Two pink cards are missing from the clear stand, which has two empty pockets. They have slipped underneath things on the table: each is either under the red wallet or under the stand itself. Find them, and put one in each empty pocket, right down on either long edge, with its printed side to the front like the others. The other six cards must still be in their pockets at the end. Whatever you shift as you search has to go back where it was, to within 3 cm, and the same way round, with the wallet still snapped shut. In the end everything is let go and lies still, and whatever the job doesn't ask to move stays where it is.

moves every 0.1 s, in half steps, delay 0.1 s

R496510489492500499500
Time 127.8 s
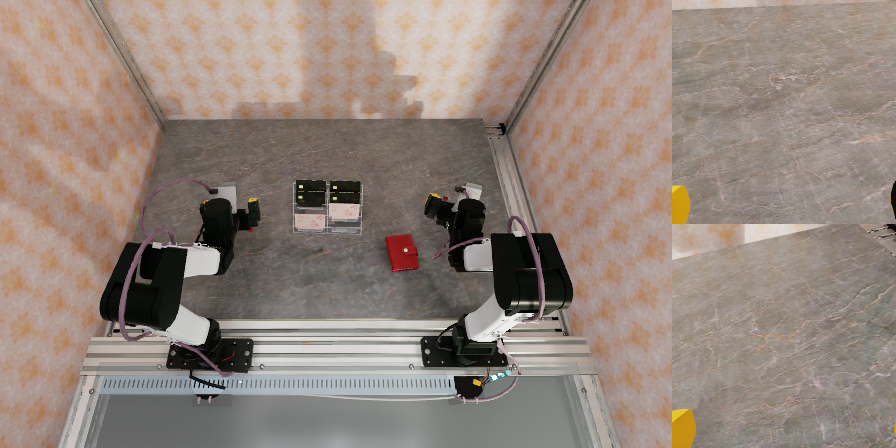C560 R581714389511540591597514482093 L431712391494543590600504505093

R492522479485498500500
R484530461475496498500
R476528444468494497500
R462522427465490496500
R459526415459490495500
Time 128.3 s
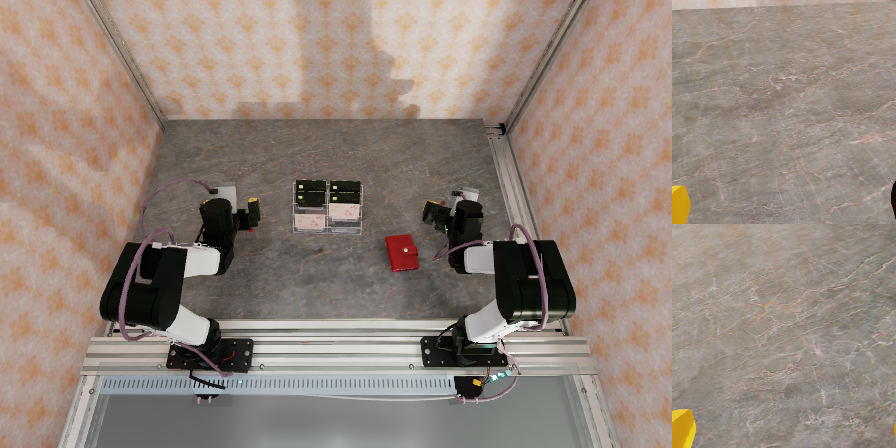C560 R579718385509550586598512483093 L431712391494543590600504505093

R470530424461494494500
R472532418458494491500
R470530413457494488500
R472518423465494491500
R472506425467494490500
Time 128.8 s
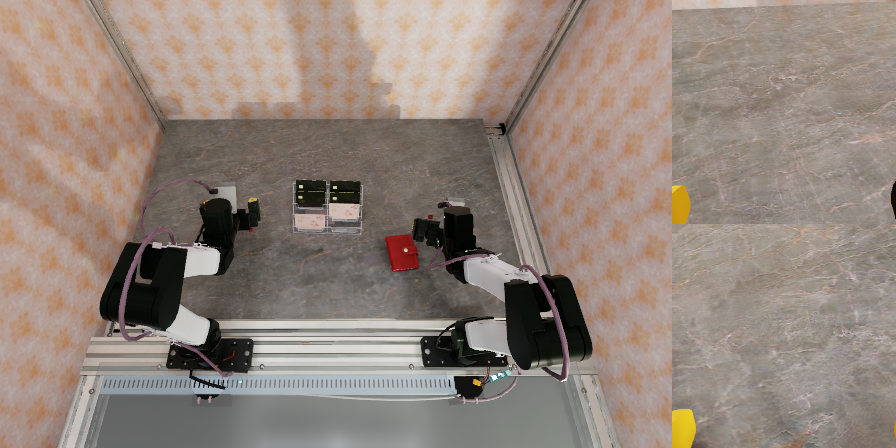C560 R569720371502567575599506492093 L431712391494543590600504505093

R469498426467494490500
R473492441474496491500
R469486441475496492500
R471488437474496491500
R474488445478496490500
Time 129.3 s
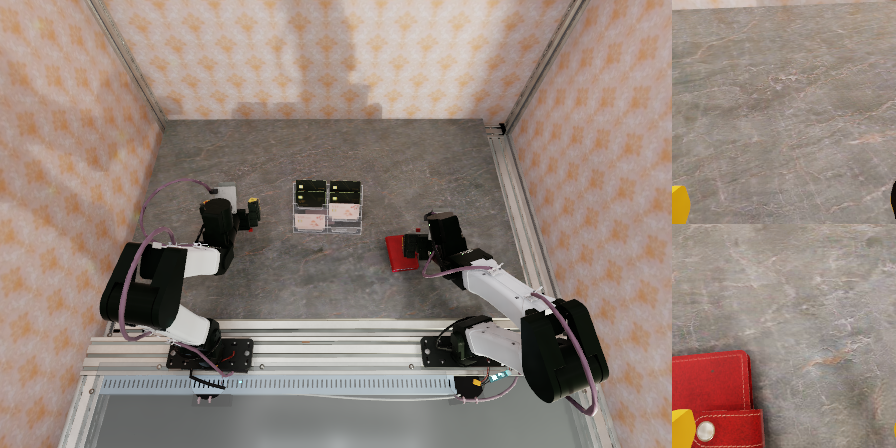C560 R559720358497580561600501503093 L431712391494543590600504505093

R477484453482498492500
R481484459483500493500
R479482463485498494500
R489482476492502494500
R494484480493502495500
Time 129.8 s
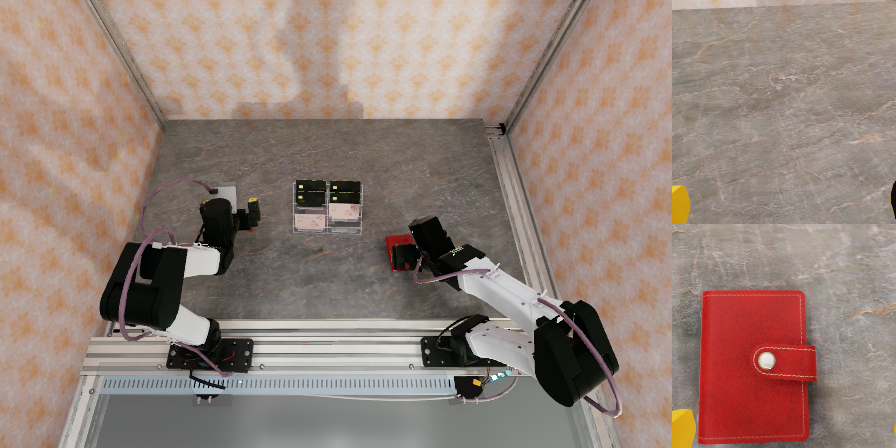C560 R552719351495585552600500509093 L431712391494543590600504505093

R494484484495504496500
R490482487497502497500
R491480492
R494484493499504497500
R495484496
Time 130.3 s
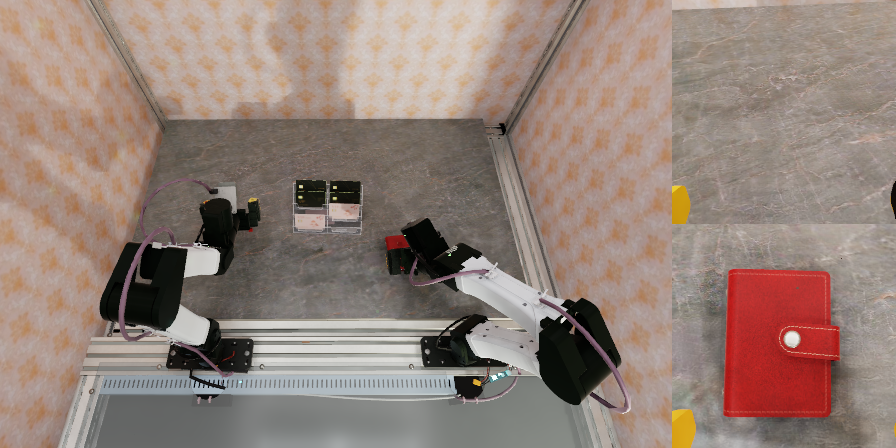C560 R549718347494587548599501512093 L431712391494543590600504505093

R494482499501504498500
R493482501
R498484504
R503488503
R506490502502504496500
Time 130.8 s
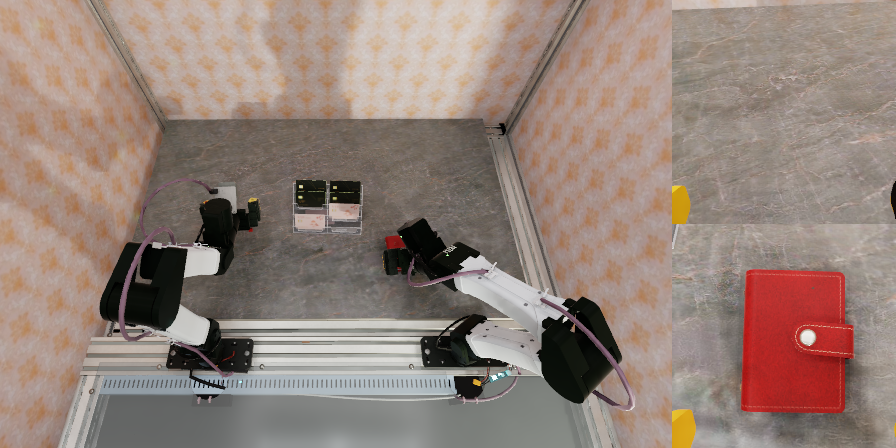C560 R547717347492587548599502513093 L431712391494543590600504505093

R506490502502504494500
R506490502502504494500
R506490502502504494500
R506492502
R506494502
R504498500
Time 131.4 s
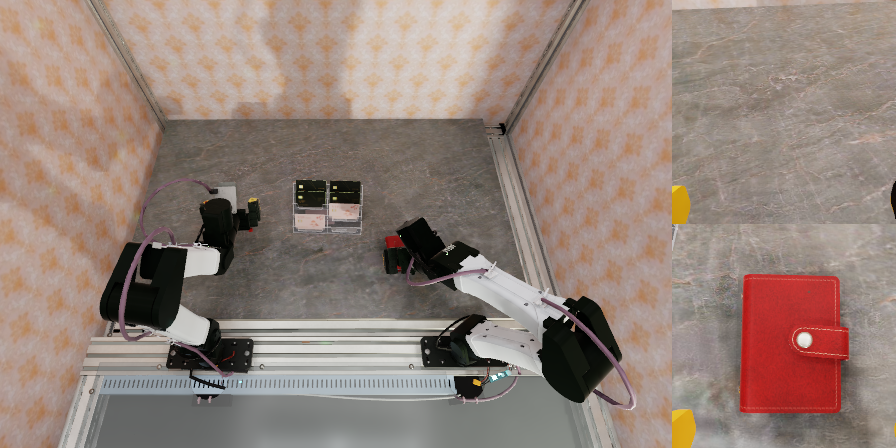C560 R547716347494587549599500512093 L431712391494543590600504505093

hold
hold
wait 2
R495500507501500503500
R490500513503498503500
R488508523504500506500
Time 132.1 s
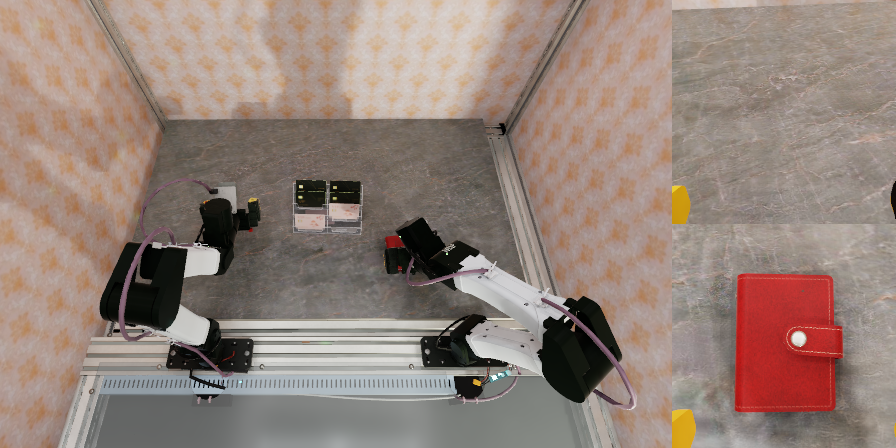C560 R548716347496587549599499511093 L431712391494543590600504505093

R485514530508500508500
R483520540509500508500
R484528543508498508500
R490536539506498507500
R492540534505496504500
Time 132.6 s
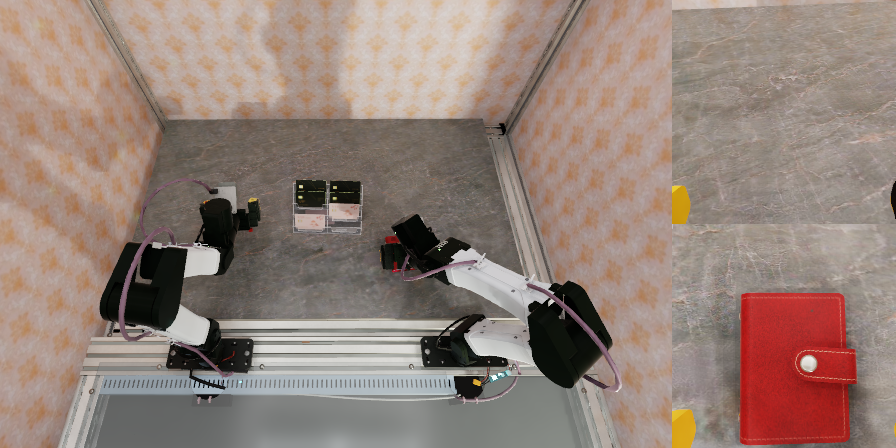C560 R546719352496586550600500509093 L431712391494543590600504505093

R491540526503494503500
R491542520500492504500
R495540517500492504500
R496538514500492504500
R494532508500492504500
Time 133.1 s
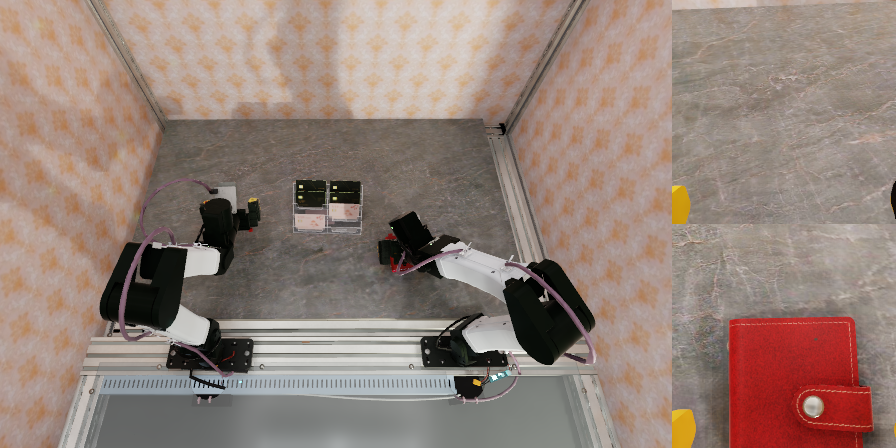C560 R546725357497586550600499508093 L431712391494543590600504505093

R496530505500492504500
R497530503499492502500
R500530500499494502500
R502530496497494501500
R505528493496494500500
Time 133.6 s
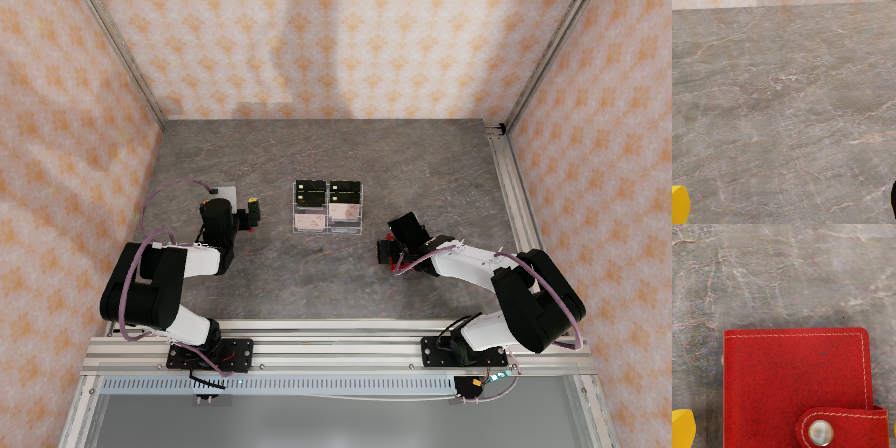C560 R545729359496586551600499508093 L431712391494543590600504505093

R505524493496494500500
R503520493497494501500
R501516494497492501500
R501516494497492501500
R501516492497494501500
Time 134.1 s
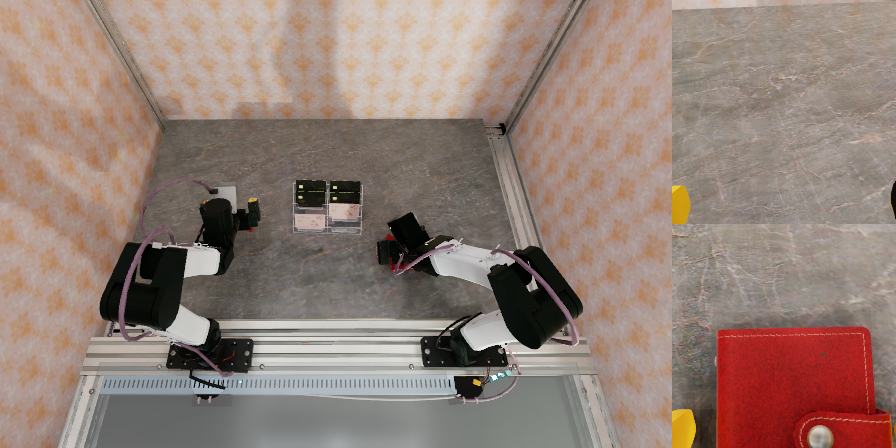C560 R545730359497587550600499508093 L431712391494543590600504505093

R501516492497494503500
R501514492497494503500
R500510496
R496504498
hold
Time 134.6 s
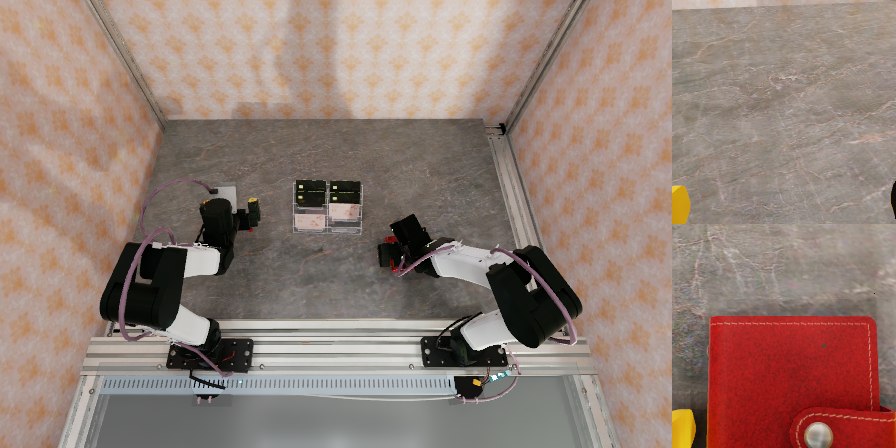C560 R546732358495587549599500511093 L431712391494543590600504505093

hold
hold
hold
R502500501500502500495
R502498501500502500495
R502498501500502500493
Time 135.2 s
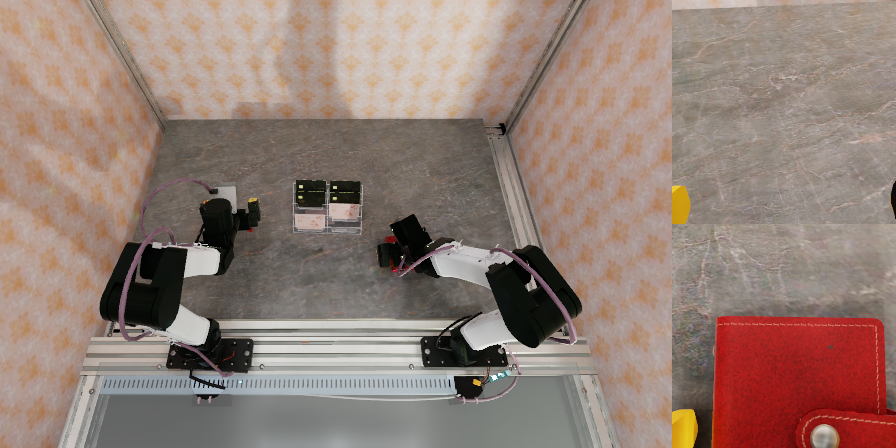C560 R545732358494587549599500511090 L431712391494543590600504505093

R502498501500502500493
R502498501500502500493
R502498501500502500493
R500498500500500500493
R500498500500500500495
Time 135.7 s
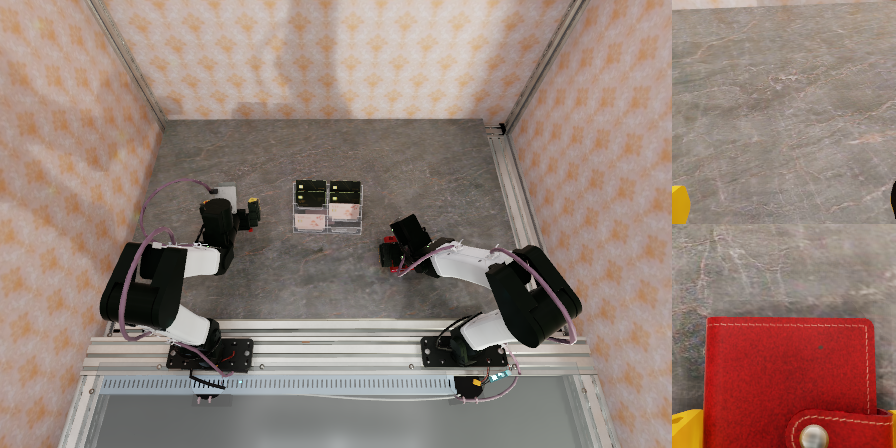C560 R545732358494587549599500511081 L431712391494543590600504505093

R500496500500500500495
R500494500502500501506
R499488502504500502500
R498484504506500502500
R500476504507500505500
R504470506508500508500
R517470505508498508500
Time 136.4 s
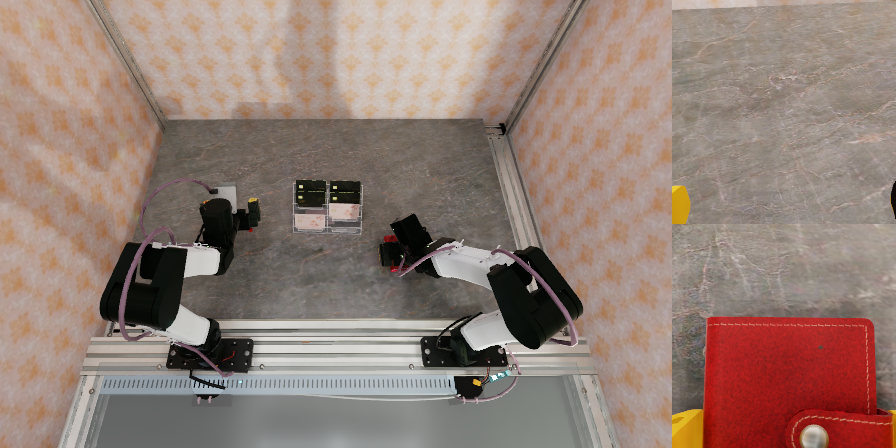C560 R546731359494586550599501511081 L431712391494543590600504505093

R530476502503496508500
R554486497498492504500
R567490496495490502500
R575496498496488498500
R569500497497486497500
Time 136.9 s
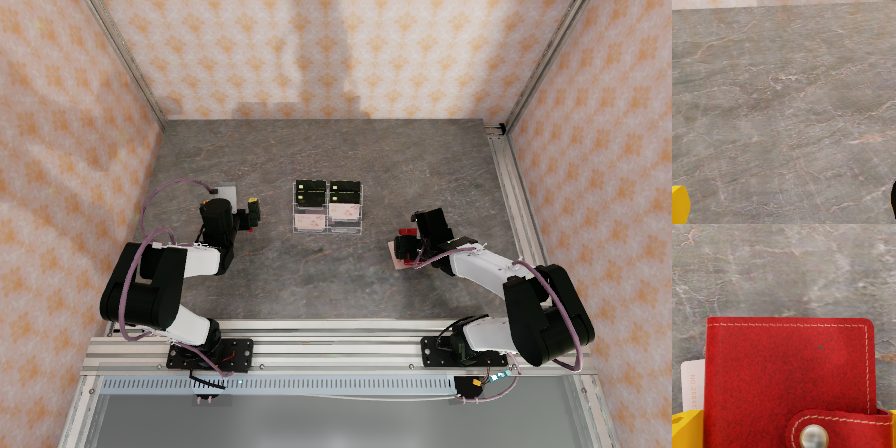C560 R557727361493585552600505505081 L431712391494543590600504505093

R548502495497484497500
R534504497499482497500
R526504500502484496500
R525506502502486496500
R514504502501488498500
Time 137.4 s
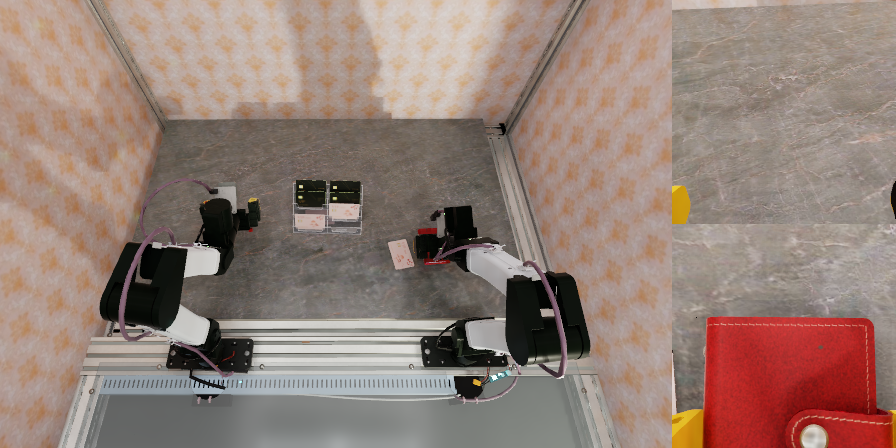C560 R569728361495587550600502506081 L431712391494543590600504505093

R508506506503490499500
R504510506503490499500
R506512507503492499500
R500508509504492500500
R496508509504494500500
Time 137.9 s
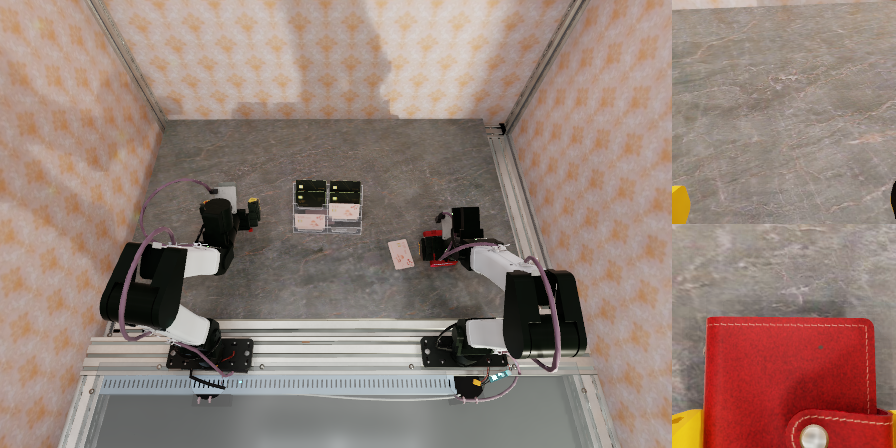C560 R573730361496588548600500508081 L431712391494543590600504505093

R494508508504494500500
R493508506504494500500
R494506504504494502500
R494506504504494502500
R494504504504494502500
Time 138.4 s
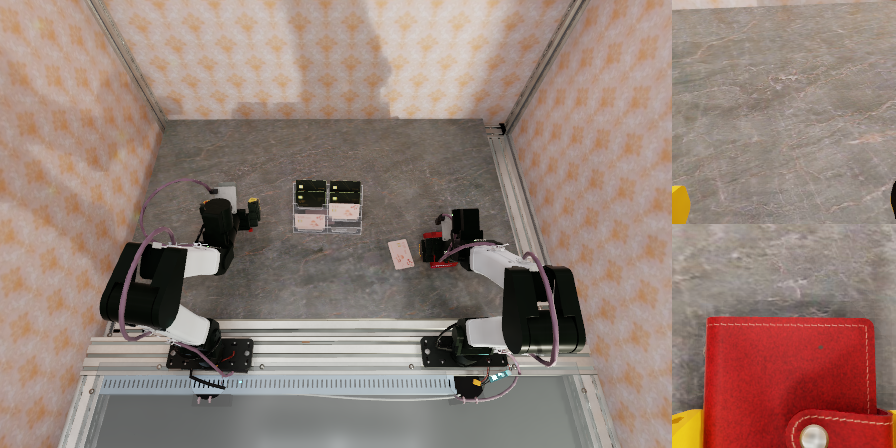C560 R573732360496588548600500508081 L431712391494543590600504505093

R494504504502494501500
R494504504
R494504504
R494504504
R494504504
R494504504
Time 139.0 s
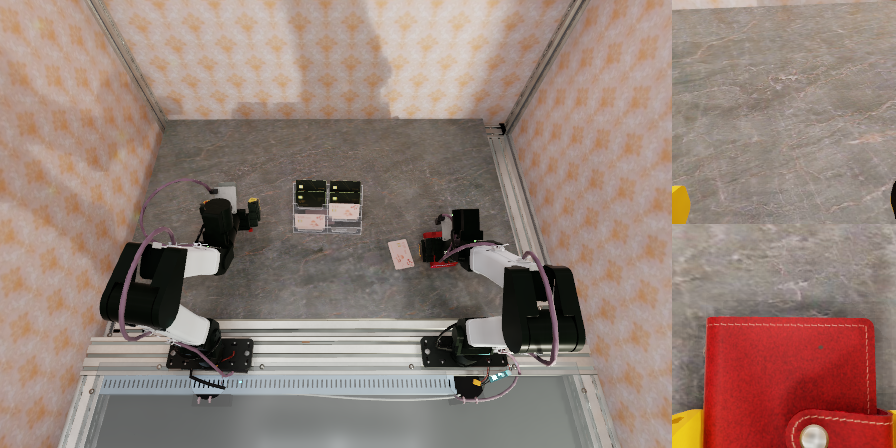C560 R573732361496587548600500509081 L431712391494543590600504505093

R495502502
R496502500
R496502500
R496502500
R496502500
R496502500
R496502500
R496502500
R496502500
R496502500
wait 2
R498502499502498501514
R497502501502498501511
R498502499500498500508
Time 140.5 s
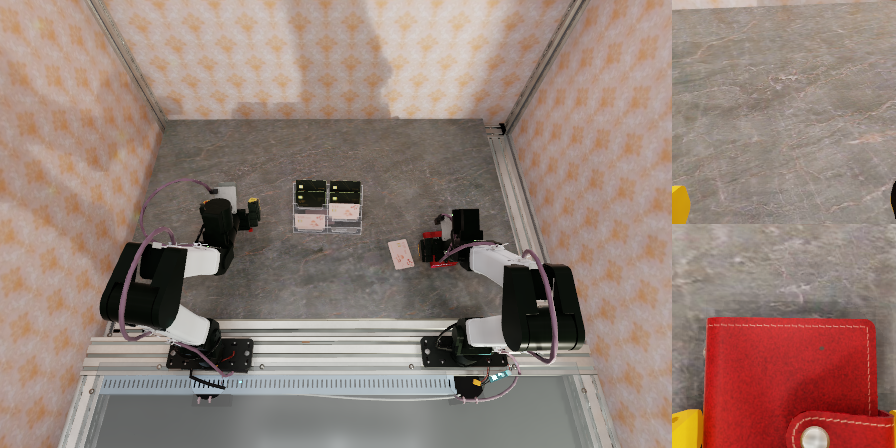C560 R573732361495587548599500510088 L431712391494543590600504505093

hold
R499496502
R499496502
R501494498500502500500
R501494494497502501500
R502486490496502500500
R502478486494502499500
R503464484494504499500
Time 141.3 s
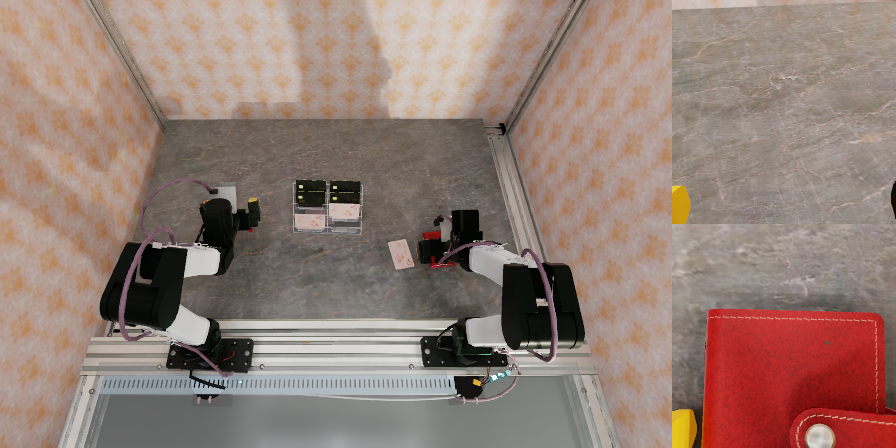C560 R573733360495588547599500511092 L431712391494543590600504505093

R505452489494504498500
R504446495495510496500
R504448495493516495500
R500460491490526493500
R500466489488536493500
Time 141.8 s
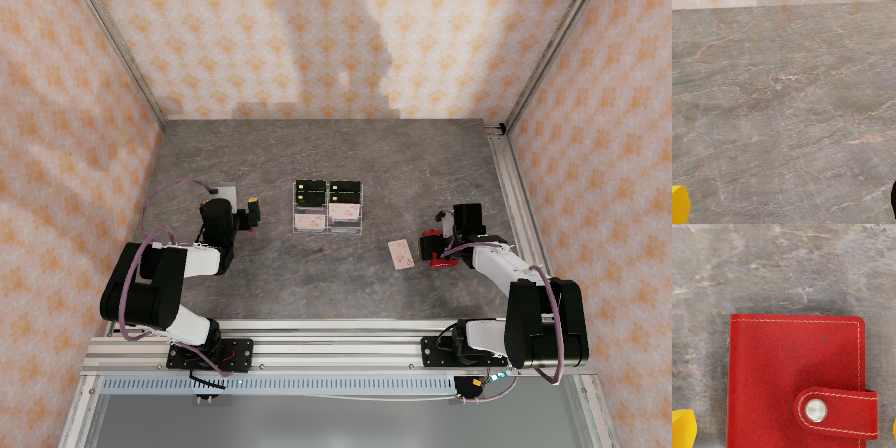C560 R572726360496588546600500510092 L431712391494543590600504505093

R498476488485546494500
R498484488485554495500
R497494488482560497500
R494500484479564498500
R492500483478566499500
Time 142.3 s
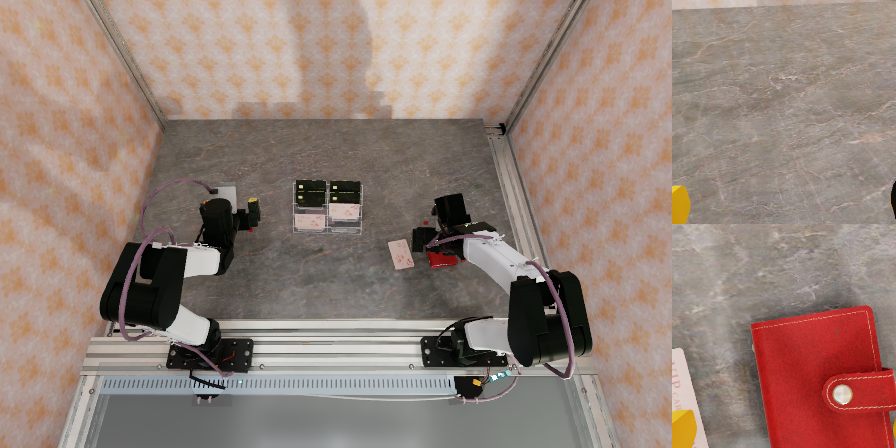C560 R567723360504592540599500490092 L431712391494543590600504505093

R492498483478566499500
R493498482480566500500
R494500480478566499500
R492498479480566500500
R491498481480564500500
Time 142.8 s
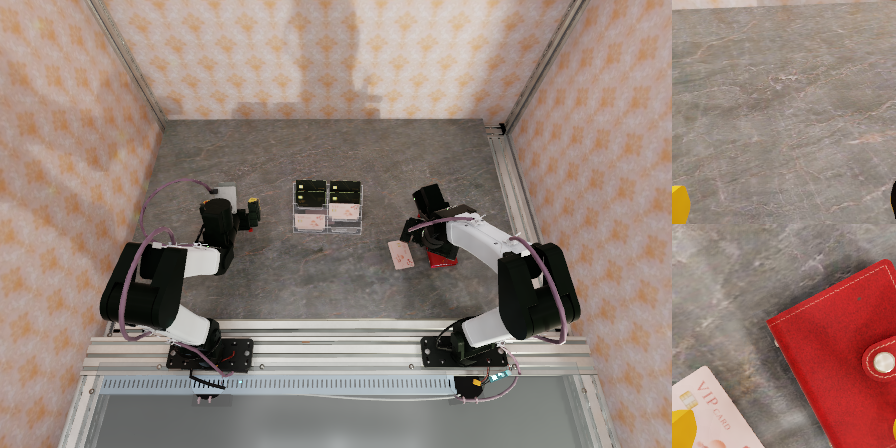C560 R561724360509596527591503459092 L431712391494543590600504505093

R489498480480564502500
R488500477480564502500
R486500477479564504500
R481500474480562506500
R478500475479562508500
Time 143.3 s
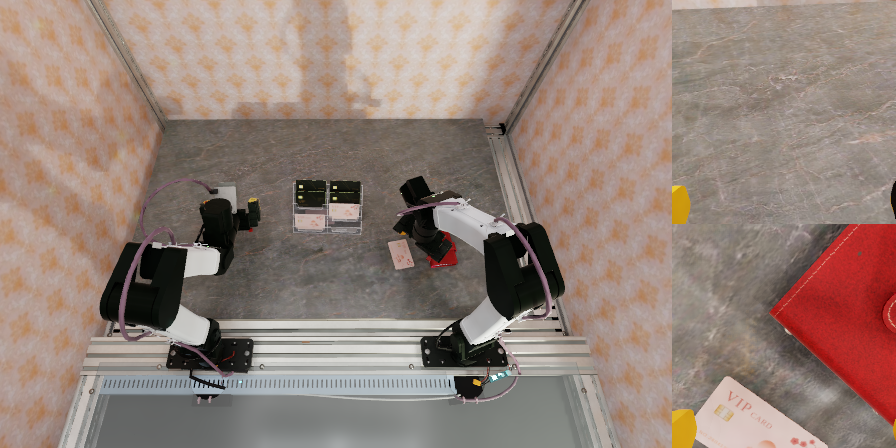C560 R557724361511598516572503431092 L431712391494543590600504505093

R478500475480560511500
R478502475480558511500
R481500474481554509500
R485500474482546505500
R487498475483542504500
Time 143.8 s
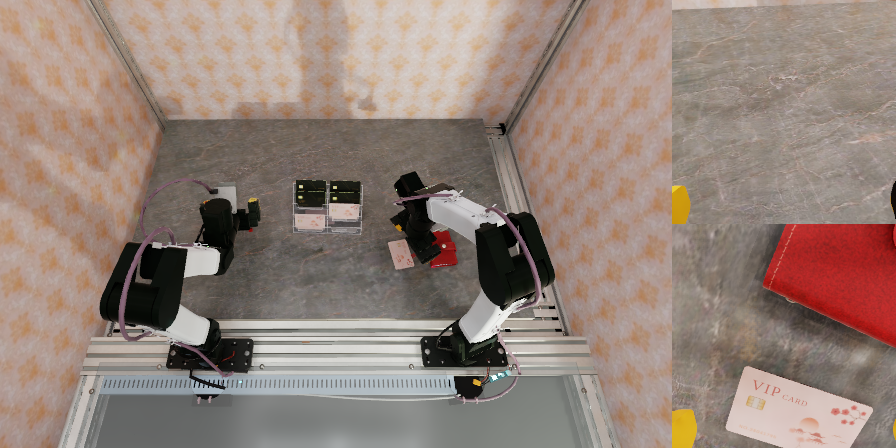C560 R551725362504600508547505412092 L431712391494543590600504505093

R489500476483542504500
R492498477484536502500
R494500478485532500500
R494498478485532500500
R499498478486526498500
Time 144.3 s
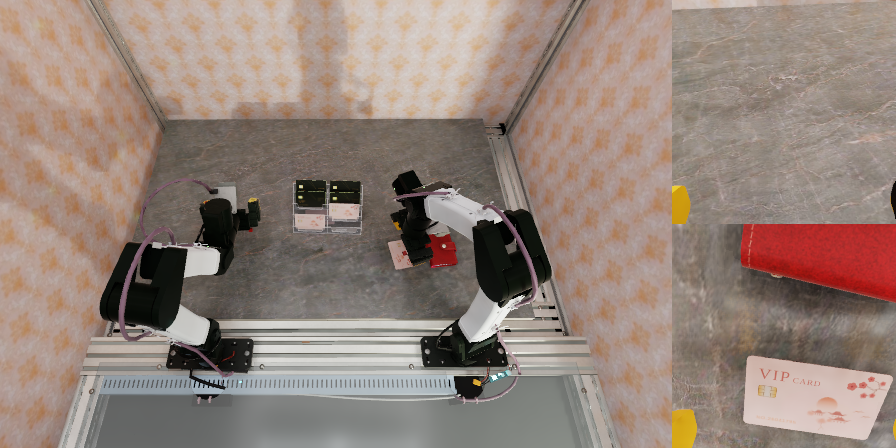C560 R548726362499600505527505404092 L431712391494543590600504505093

R501498478486522496500
R503498477487516494500
R505498478487512494500
R505498478487508494500
R507498479488508493500
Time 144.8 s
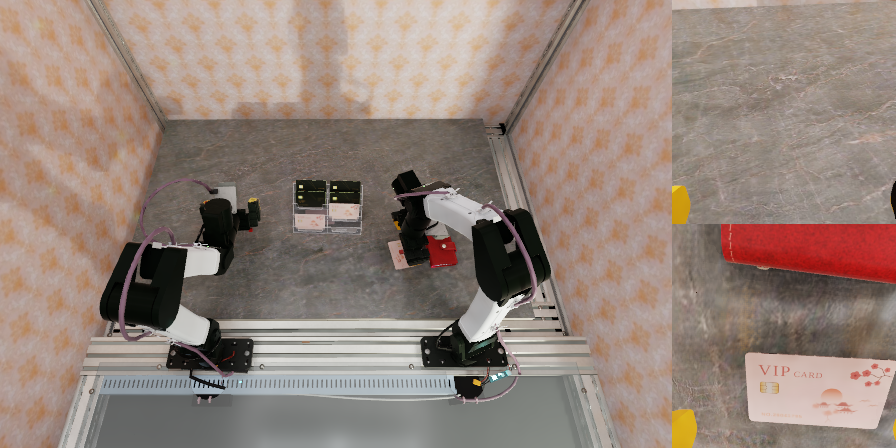C560 R548726361498600504520505402092 L431712391494543590600504505093

R507498479490506493500
R506498481492504494500
R508500486493502495500
R508500492
R505500498
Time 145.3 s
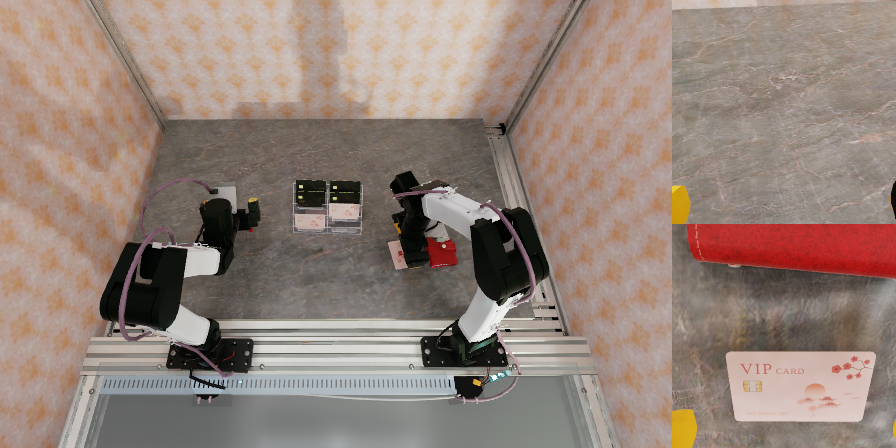C560 R548725359499600500517500402092 L431712391494543590600504505093

R504500500
hold
R503500503
hold
hold
hold
